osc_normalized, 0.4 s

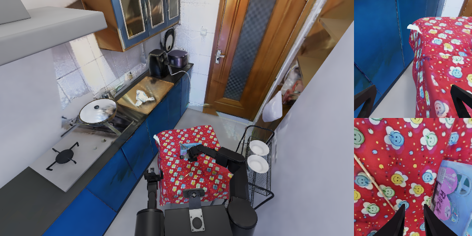R 511 -58 109, 19 16 -97, 96 17 22, 24. L 438 241 97, 92 2 -39, 2 -100 0, 99. Camera -116 79 1253, 70 -4 -71, -7 -100 -1

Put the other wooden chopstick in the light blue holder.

[-0.300, 0.079, -0.180, -0.369, 0.023, 0.285, 0.48, 0.000, 0.000, 0.000, 0.000, 0.000, 0.000, -0.99]
